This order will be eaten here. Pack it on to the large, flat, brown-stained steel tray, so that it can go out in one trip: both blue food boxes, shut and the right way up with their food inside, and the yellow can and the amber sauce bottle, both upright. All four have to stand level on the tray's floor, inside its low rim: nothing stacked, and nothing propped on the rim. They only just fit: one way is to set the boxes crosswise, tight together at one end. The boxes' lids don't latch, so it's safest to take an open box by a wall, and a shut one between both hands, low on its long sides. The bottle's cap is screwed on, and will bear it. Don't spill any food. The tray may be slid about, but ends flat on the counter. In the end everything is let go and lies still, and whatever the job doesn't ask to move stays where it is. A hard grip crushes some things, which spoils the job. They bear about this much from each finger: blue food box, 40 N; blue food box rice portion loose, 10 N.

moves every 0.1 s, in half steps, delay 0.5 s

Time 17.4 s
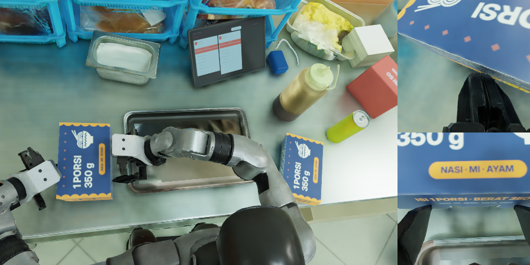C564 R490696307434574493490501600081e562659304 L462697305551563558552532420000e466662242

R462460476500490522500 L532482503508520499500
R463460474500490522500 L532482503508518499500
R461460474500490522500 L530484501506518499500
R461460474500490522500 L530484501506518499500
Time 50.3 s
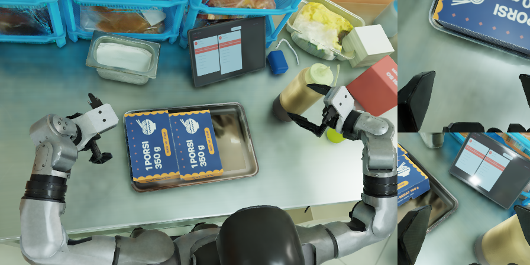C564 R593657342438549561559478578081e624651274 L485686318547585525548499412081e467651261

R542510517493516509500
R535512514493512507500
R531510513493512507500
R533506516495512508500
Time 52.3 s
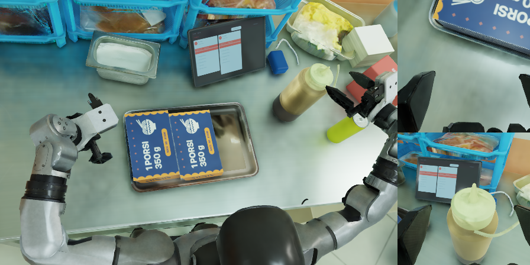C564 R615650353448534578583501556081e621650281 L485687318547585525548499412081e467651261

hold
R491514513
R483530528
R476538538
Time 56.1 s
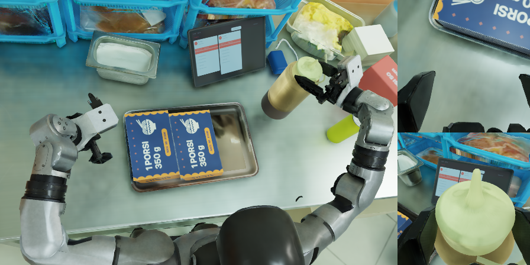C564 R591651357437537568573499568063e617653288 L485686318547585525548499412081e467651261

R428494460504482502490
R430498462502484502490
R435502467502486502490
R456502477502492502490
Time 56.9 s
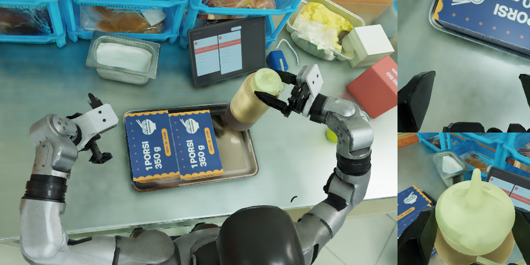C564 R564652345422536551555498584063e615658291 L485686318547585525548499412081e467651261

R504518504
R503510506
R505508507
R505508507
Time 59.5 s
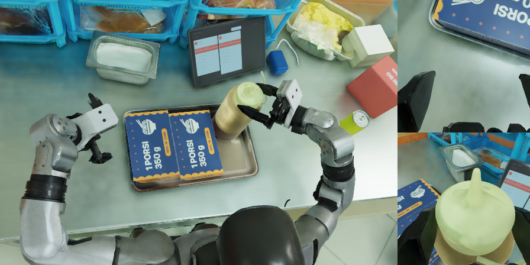C564 R561662344422535551554498584067e615667290 L485686318547585525548499412081e467651261

R498498498
R522486484
R547476473
R554472468
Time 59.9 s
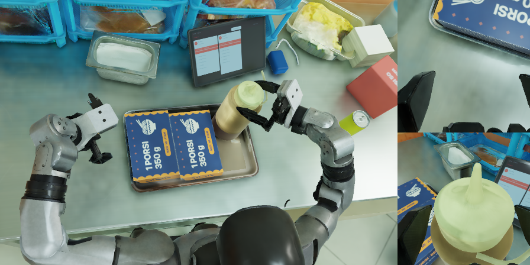C564 R561662343422535551554499584081e615667289 L485686318547585525548499412081e467651261

R561474474500506500500
R568480481498510500500
R570486487498514498500
R573490496500518500500
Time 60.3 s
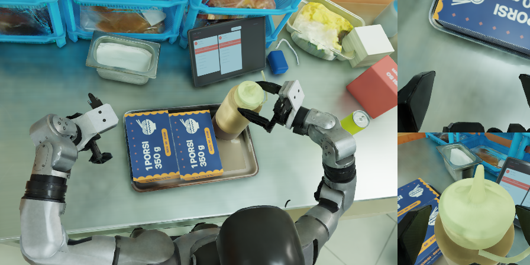C564 R565661341422535551554499584081e617666287 L485686318547585525548499412081e467651261

R580498503500524498500
R590502506500530498500
R564498507500522496500
R564500503502522496500
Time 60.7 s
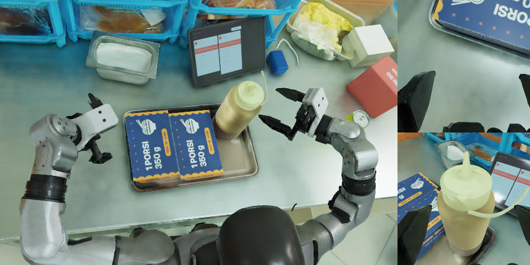C564 R576657337424537554558500582081e622663280 L485686318547585525548499412081e467651261

R574508500500524496500
R591518500498530496500
R566504501502522496500
R564506499502522498500
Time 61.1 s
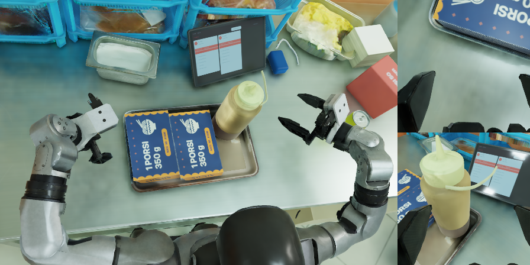C564 R588658337432538563568501573081e625662273 L485686318547585525548499412081e467651261

R573514496500526498500
R589522494498532498500
R567510495502524496500
R567512495502522496500
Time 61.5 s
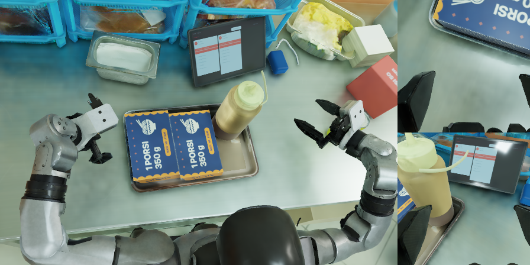C564 R600660337441539571577501564081e626663268 L485686318547585525548499412081e467651261

R573518494500524498500
R587526493500530498500
R567518495500524498500
R567516495500524496500
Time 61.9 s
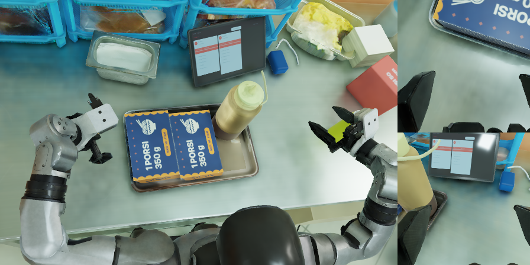C564 R611663336452539578586501552081e627665264 L485686318547585525548499412081e467651261

R575520496500526496500
R585526495498528498500
R567520497498522498500
R559518498498520496500
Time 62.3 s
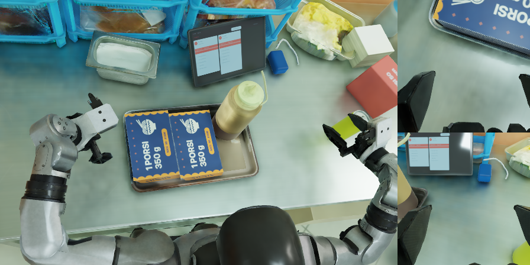C564 R623666335463538585592502540081e627667261 L485686318547585525548499412081e467651261

R551518497498518496500
R548516499498516496500
R542514499498514496500
R534514500498512496500
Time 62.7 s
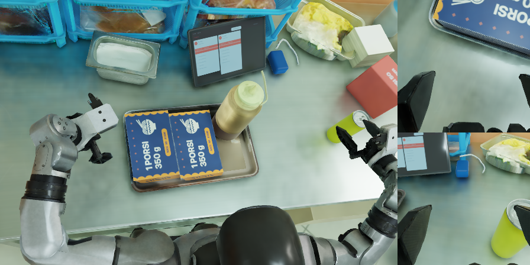C564 R635669335475537590596502527081e626669260 L485686318547585525548499412081e467651261

R528514499496510496500
R524512499496508498500
R522512498496508498500
R520510498496506496500
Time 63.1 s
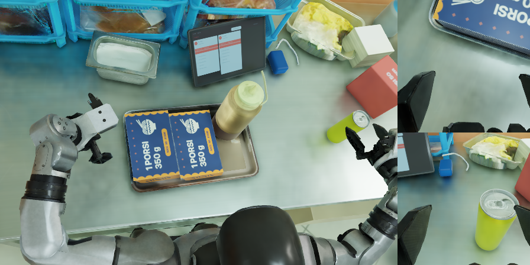C564 R642670335482535592598502518081e626669260 L485686318547585525548499412081e467651261

R520510500496506496500
R516512500494504495500
R510508499494504495500
R504506496495502493500
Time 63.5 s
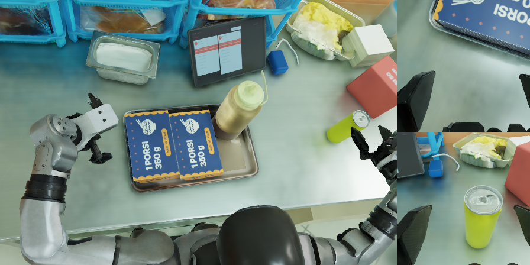C564 R645671335486534593599502514081e626670261 L485686318547585525548499412081e467651261

R502504498495500493500
R502504498497500494500
R504506496496502496500
R502504498
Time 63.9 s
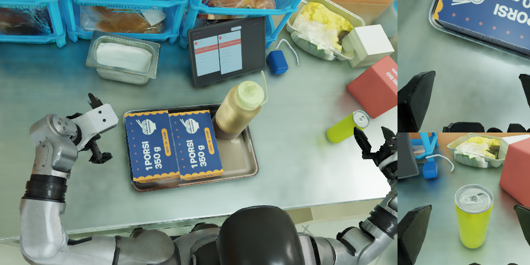C564 R648672335489534593599503511081e626670261 L485686318547585525548499412081e467651261

hold
hold
hold
hold
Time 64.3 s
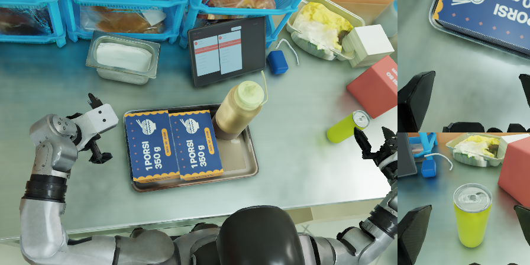C564 R648672335490535593599501511081e626670261 L485686318547585525548499412081e467651261

R498518514
R497532530
R496544540
R496550540
R496550540
R495550542
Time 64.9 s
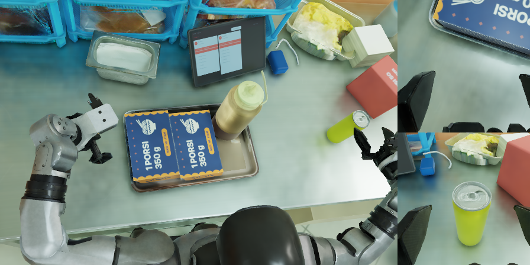C564 R648673335490536593599500510081e626670262 L485686318547585525548499412081e467651261

R497536526498500500460
R499522512498500500460
R500506502498498500473
R498500504500498500489
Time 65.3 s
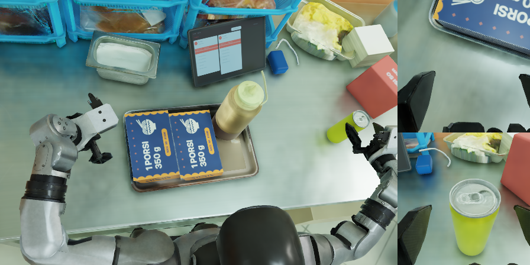C564 R647680343490536593599501510081e625673266 L485686318547585525548499412081e467651261

R498502502500498500488
R498500502500500500488
R498456502
R498412502
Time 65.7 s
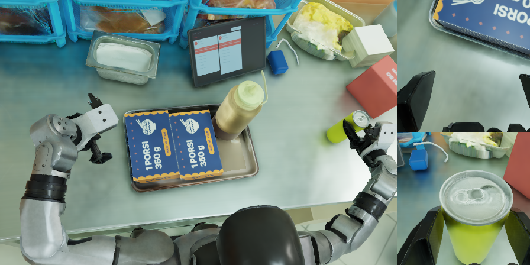C564 R647685346491536593600501510053e624674269 L485686318547585525548499412081e467651261

R496424502
R491448505508496501490
R492482503506496503490
R496482504506496501490
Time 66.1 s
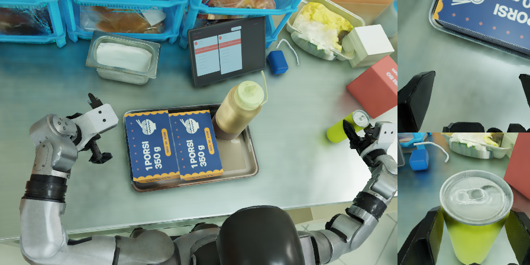C564 R647684346491538592600501510053e624672270 L485686318547585525548499412081e467651261

R496482504506496501490
R496482504508498499490
R496482504506498499490
R498484504506498499490
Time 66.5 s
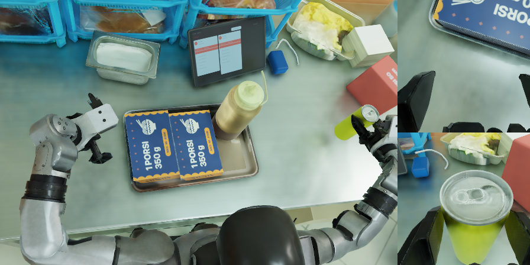C564 R648676346492539592600500509053e625668270 L485686318547585525548499412081e467651261

R502492502
hold
hold
hold
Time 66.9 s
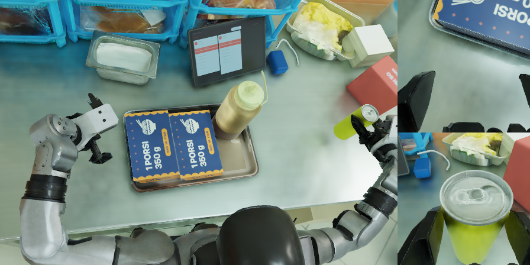C564 R647675346490538592599500511053e625668270 L485686318547585525548499412081e467651261

hold
R469500491500490500490
R439500483500480500490
R416492479502472500490
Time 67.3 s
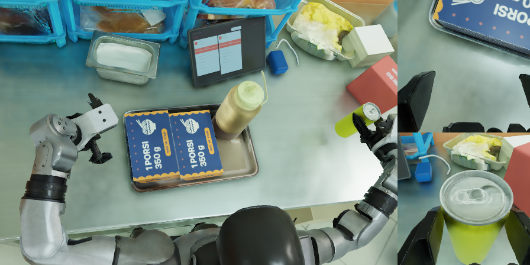C564 R647674346490536593599500510053e625668270 L485686318547585525548499412081e467651261

R437490485504478502490
R437488483504478502490
R432494480502476502490
R418498475500472502490
R440496481502480502490
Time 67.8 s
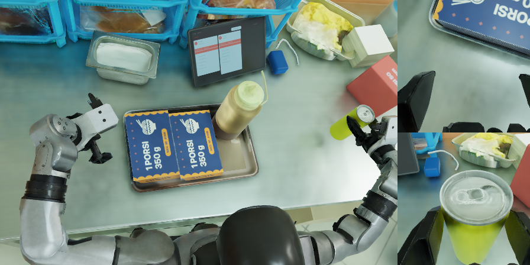C564 R639675344482538591598500520053e625670267 L485686318547585525548499412081e467651261

R440496481502480502490
R434498479502478502490
R422498473500474502490
R442500480500480504490
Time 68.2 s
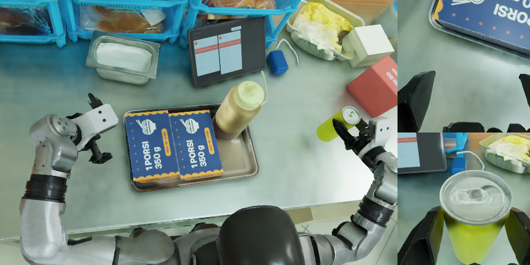C564 R627674340468537587594499534053e625672264 L485686318547585525548499412081e467651261

R442500480500480504490
R436502477500480504490
R423502471498474504490
R444502478498482504490
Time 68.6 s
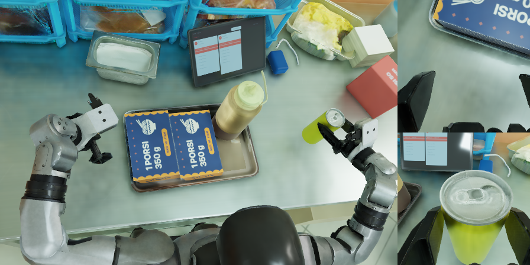C564 R615673337456537582588499548053e625673262 L485686318547585525548499412081e467651261

R446504478498482504490
R438506477498480504490
R422506473498476504490
R442508480498482504490
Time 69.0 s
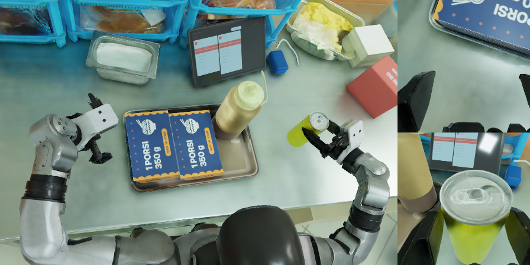C564 R603672333444536575580499560053e625675262 L485686318547585525548499412081e467651261

R442510478498482504490
R436508477498480504490
R421506471498476504490
R442508480496482504490
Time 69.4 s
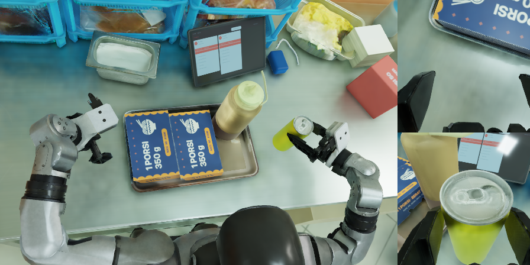C564 R592672329435536567571499570053e624676263 L485686318547585525548499412081e467651261

R444516480494484503490
R444518482496486504490
R442516480496486504490
R459528486496492504490
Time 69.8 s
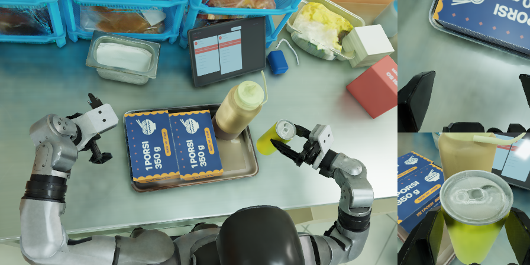C564 R580672325427536558561498579053e623677265 L485686318547585525548499412081e467651261

R475536491496498504490
R484538496
R494522503
R499520506
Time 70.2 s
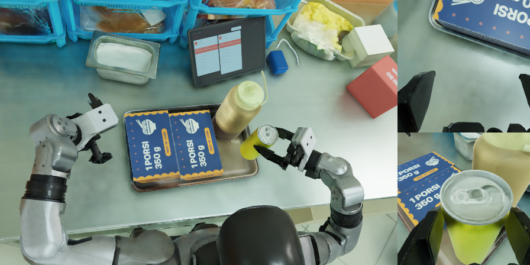C564 R570673321421536549552498585053e621679268 L485686318547585525548499412081e467651261

R501520506
R503524506
R502520504
R504520504
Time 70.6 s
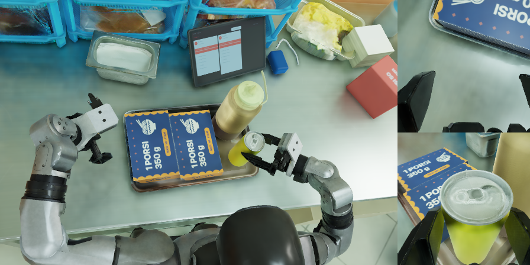C564 R566678319419537547550500587053e620682267 L485686318547585525548499412081e467651261

R502520504
R502518504
R501512506
R504508504
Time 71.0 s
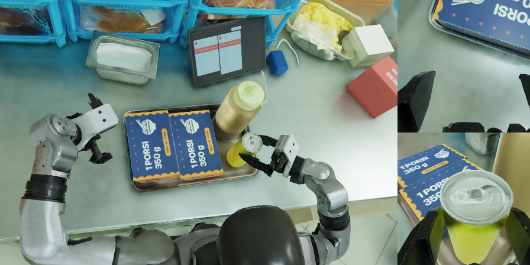C564 R566681319420537547551500586053e619684265 L485686318547585525548499412081e467651261

R504506504
R504504504
R504504504
R504504504
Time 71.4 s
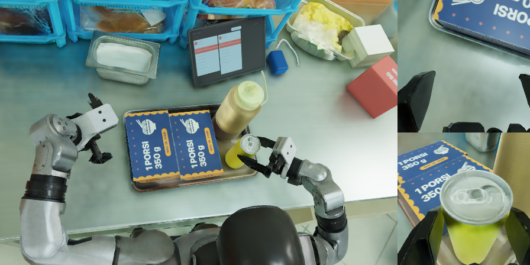C564 R566684319420536547551500586053e619685264 L485686318547585525548499412081e467651261

R502504502
hold
hold
hold
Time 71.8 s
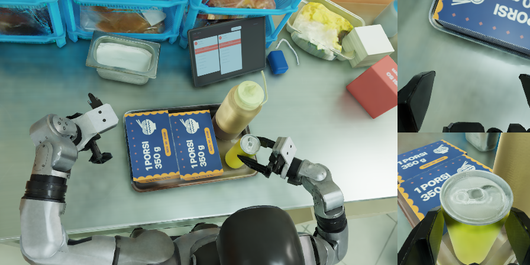C564 R566684320420536547551500586053e619685264 L485686318547585525548499412081e467651261

hold
R500504500
R500506500
R500506500498500498530
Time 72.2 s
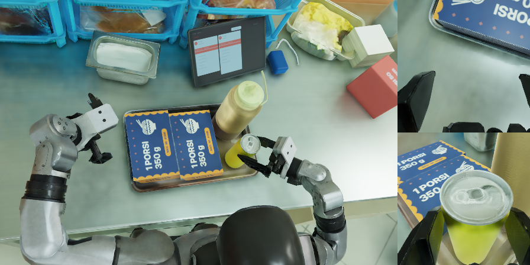C564 R566684320420536548552501586053e619686263 L485686318547585525548499412081e467651261

R502506500496500498530
R502506500496500498521
R502506498
R500504498
hold
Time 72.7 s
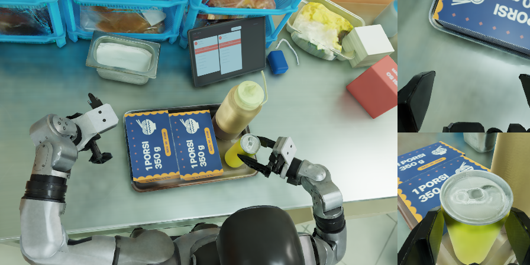C564 R566684320420535548552500586060e619686263 L485686318547585525548499412081e467651261

hold
R524488486
R545476473
R558464466
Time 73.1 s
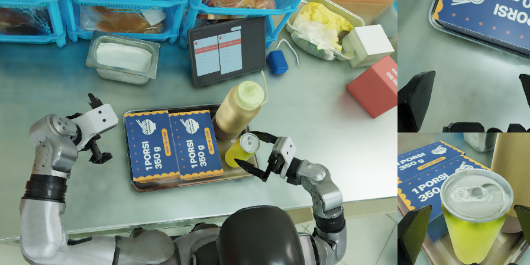C564 R566684320420536548552500586081e619686263 L485686318547585525548499412081e467651261

R552462469
R543466476
R526476487
R523480490504502502500
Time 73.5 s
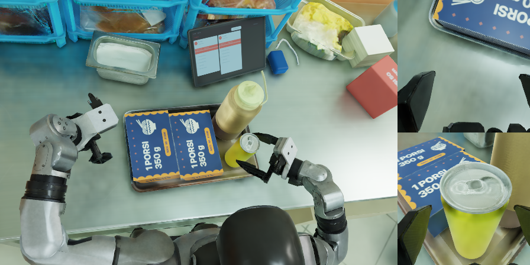C564 R570684318421539547552501585081e620684261 L485686318547585525548499412081e467651261

R523486488
R523488488
R521488492
R519490494500504502500
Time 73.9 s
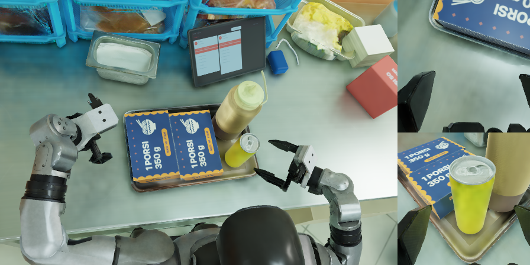C564 R577680313421537548552501585081e622681254 L485686318547585525548499412081e467651261

R519492494
R519492494
R519492492
R515494496
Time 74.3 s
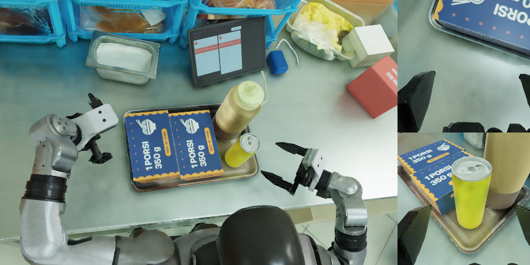C564 R580678311420536548552501586081e622680252 L485686318547585525548499412081e467651261

R508496499
R504498500
R504500500
R504500500
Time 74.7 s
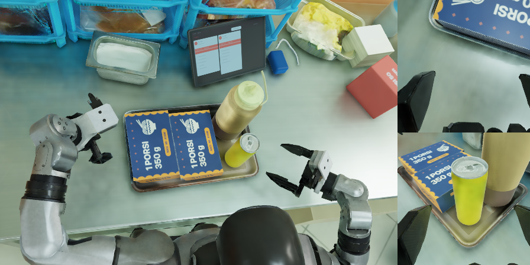C564 R583676310420536549553502585081e623679251 L485686318547585525548499412081e467651261

R504500500
hold
hold
hold
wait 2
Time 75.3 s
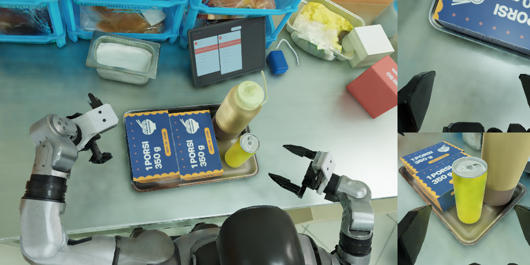C564 R584676310420536549553501585081e623679250 L485686318547585525548499412081e467651261

hold
hold
hold
hold
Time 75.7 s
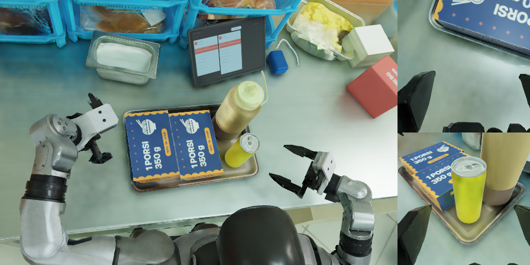C564 R584676310421536549553501585081e623679250 L485686318547585525548499412081e467651261

hold
hold
hold
hold
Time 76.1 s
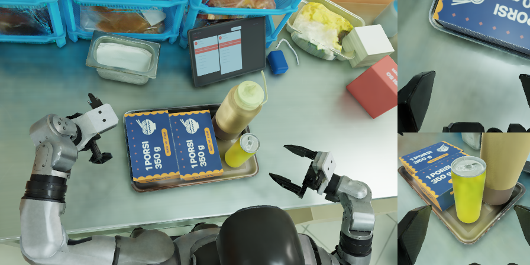C564 R584676310421536549553501585081e623679250 L485686318547585525548499412081e467651261

hold
hold
hold
hold
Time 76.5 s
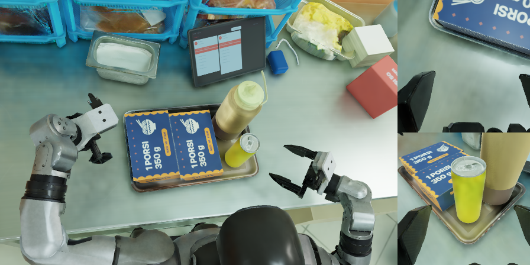C564 R584676310421536549553501585081e623679250 L485686318547585525548499412081e467651261

done
